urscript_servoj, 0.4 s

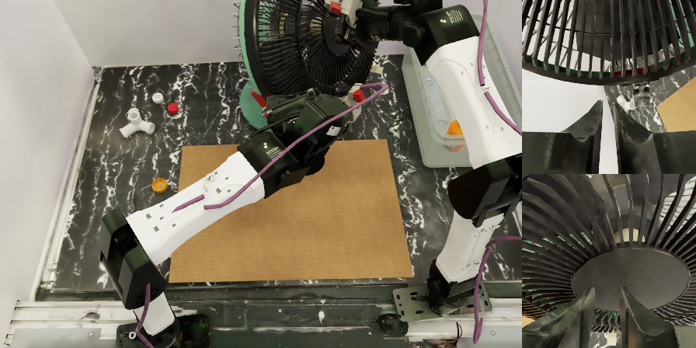R joints 12 105 122 -48 -31 -51, 469 -140 362, 62 65 -44, 77 -38 51, 22. L joints -62 98 97 -29 -54 42, 338 6 329, 96 -5 -29, -29 -37 -88, 8. Camera -171 63 942, 50 -1 -86, -11 -99 -5
servoj([0.2078, 1.8313, 2.1345, -0.8418, -0.5427, -0.8978]) # right
rq_move(190) # right
servoj([-1.0766, 1.7094, 1.6941, -0.5018, -0.9458, 0.7357]) # left
rq_move(231) # left

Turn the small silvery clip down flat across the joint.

servoj([0.2088, 1.8300, 2.1333, -0.8400, -0.5425, -0.8974]) # right
rq_move(187) # right
servoj([-1.1198, 1.8529, 1.7961, -0.6892, -1.1559, 0.4607]) # left
